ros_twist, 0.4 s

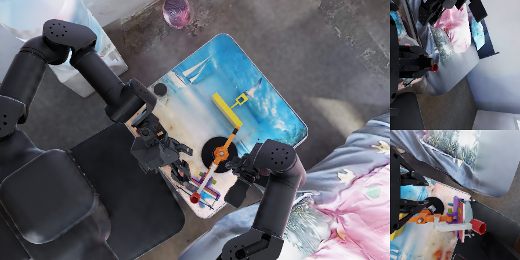R 430 -246 280, -17 -6 -98, -34 94 0, 31. L 281 -142 311, -6 -89 -45, -93 22 -30, 20. Camera 313 -153 1497, 7 9 -99, 78 -62 0

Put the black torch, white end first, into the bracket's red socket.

right_twist: {linear: {x: 0.000, y: 0.000, z: 0.000}, angular: {x: 0.00, y: 0.00, z: 0.00}}
right_gripper: {position: 0.032}
left_twist: {linear: {x: -0.024, y: -0.037, z: 0.026}, angular: {x: -0.15, y: -0.02, z: -0.04}}
left_gripper: {position: 0.000}
